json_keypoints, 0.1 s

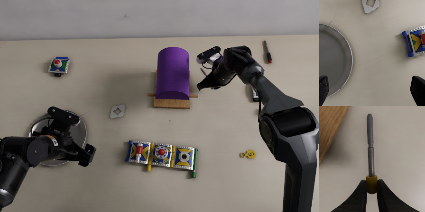R 479 -168 55, 19 10 -98, 46 -89 -1, 12. L 223 248 174, 35 -14 -93, -38 -92 0, 98. Camera 10 -1 872, 43 3 -90, 1 -100 -3
{"right": {"points": [457.2, -180.1, 172.1, 472.1, -153.2, 54.9, 486.8, -181.9, 54.7]}, "left": {"points": [181.3, 265.4, 285.5, 200.3, 193.7, 174.2, 245.5, 302.9, 174.3]}}

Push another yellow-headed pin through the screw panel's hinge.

{"right": {"points": [458.7, -180.6, 178.2, 477.7, -160.4, 61.0, 487.0, -178.2, 61.2]}, "left": {"points": [181.4, 265.4, 285.6, 200.1, 193.0, 174.3, 245.8, 303.5, 174.4]}}
